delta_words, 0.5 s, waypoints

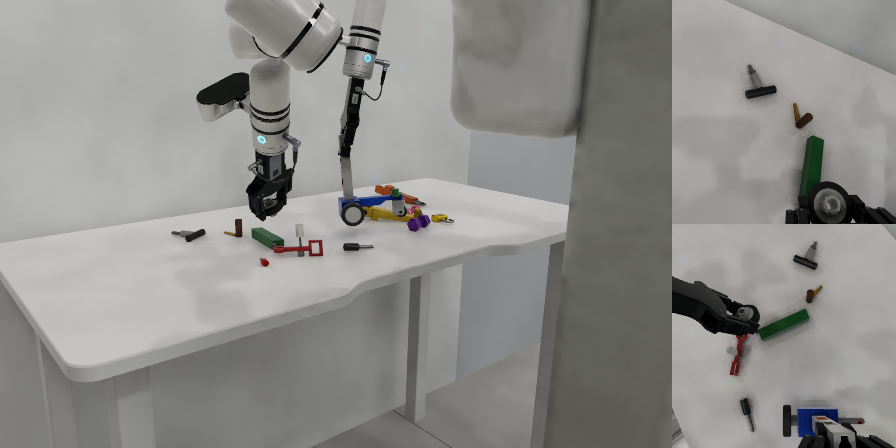R 17 156 1140, -16 98 -7, -12 5 99, 18. L -111 232 1007, -6 83 55, 65 -38 65, 43. Camera 318, 0 26 97, 100 0 0

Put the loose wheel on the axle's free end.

R right 24 up 19 near 11 tipaway 2 ccw 33 tipright 2 close 18 L right 60 up 35 near 4 tipaway 8 ccw 14 tipright 29 close 43
